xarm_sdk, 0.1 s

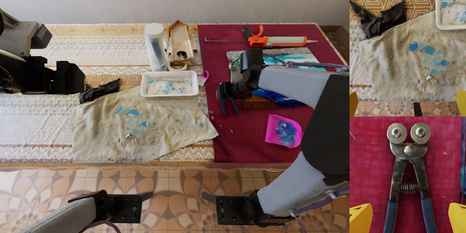R 437 -227 38, 40 3 -92, 7 -100 0, 70. L 274 281 304, 46 2 -89, 2 -100 -2, 93. Camera 69 8 552, 45 1 -89, 1 -100 -1
right.set_servo_cartesian([437.1, -227.2, 38.2, 180.0, -23.6, 3.9])
right.set_gripper_position(635)
left.set_servo_cartesian([274.5, 281.2, 304.4, -179.0, -27.6, 0.4])
left.set_gripper_position(850)

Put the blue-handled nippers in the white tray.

right.set_servo_cartesian([447.5, -225.4, 27.4, 180.1, -22.1, 3.8])
right.set_gripper_position(622)
